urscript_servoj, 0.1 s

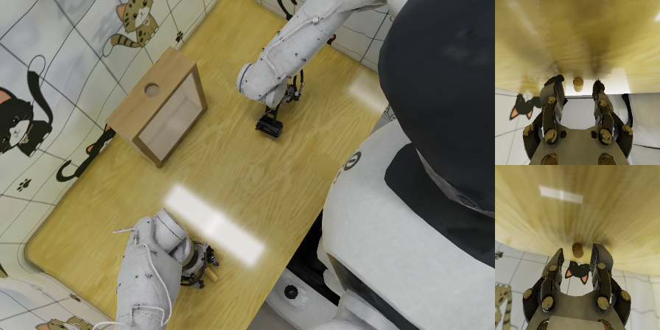R joints 8 -73 -51 -85 -12 -26 67, 348 -243 19, -10 -45 -89, 98 12 -18, 50. L joints 12 -41 23 -92 -13 31 -68, 241 291 19, -43 6 -90, -15 -99 0, 50. Camera 181 196 1023, 13 -19 -97, -81 -58 0
servoj([0.1353, -1.2810, -0.8854, -1.4803, -0.2156, -0.4458, 1.1671]) # right
rq_move(149) # right
servoj([0.2112, -0.7211, 0.4067, -1.6059, -0.2312, 0.5404, -1.1867]) # left
rq_move(149) # left

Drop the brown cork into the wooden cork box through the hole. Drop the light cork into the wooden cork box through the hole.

servoj([0.1245, -1.2831, -0.8881, -1.4717, -0.2222, -0.4460, 1.1606]) # right
servoj([0.2187, -0.7240, 0.4074, -1.6002, -0.2321, 0.5380, -1.1812]) # left
rq_move(148) # left
